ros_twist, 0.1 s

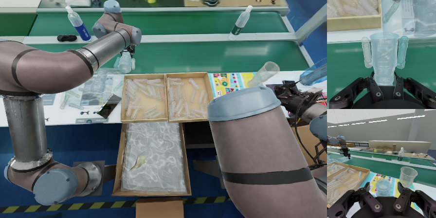R 367 -530 205, 82 29 -50, 34 -94 0, 87. L 761 215 33, -4 0 -100, 7 100 0, 61. Camera 77 0 755, 36 -3 -93, -4 -100 2

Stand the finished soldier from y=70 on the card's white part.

right_twist: {linear: {x: 0.000, y: 0.000, z: 0.000}, angular: {x: 0.00, y: 0.00, z: 0.00}}
right_gripper: {position: 0.087}
left_twist: {linear: {x: 0.008, y: 0.004, z: 0.055}, angular: {x: 0.00, y: 0.00, z: 0.00}}
left_gripper: {position: 0.021}
